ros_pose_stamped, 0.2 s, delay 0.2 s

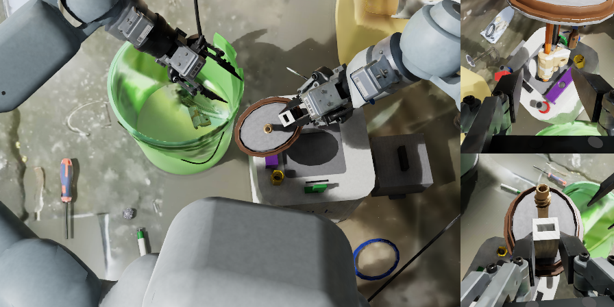R 378 -25 544, -14 59 -79, 72 61 33, 22. L 434 82 503, -14 -77 -62, -80 45 -39, 46. Camera -5 9 1450, 32 5 -95, 16 -99 0
right_pose: {position: {x: 0.3785, y: -0.0252, z: 0.5442}, orientation: {x: -0.353, y: -0.879, z: -0.262, w: 0.186}}
right_gripper: {position: 0.0220}
left_pose: {position: {x: 0.4344, y: 0.0818, z: 0.5034}, orientation: {x: 0.384, y: -0.814, z: 0.356, w: 0.251}}
left_gripper: {position: 0.0463}

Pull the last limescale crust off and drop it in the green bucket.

right_pose: {position: {x: 0.3661, y: -0.0279, z: 0.5469}, orientation: {x: -0.292, y: -0.908, z: -0.241, w: 0.179}}
right_gripper: {position: 0.0000}
left_pose: {position: {x: 0.4291, y: 0.0724, z: 0.5160}, orientation: {x: 0.337, y: -0.851, z: 0.321, w: 0.243}}
left_gripper: {position: 0.0456}
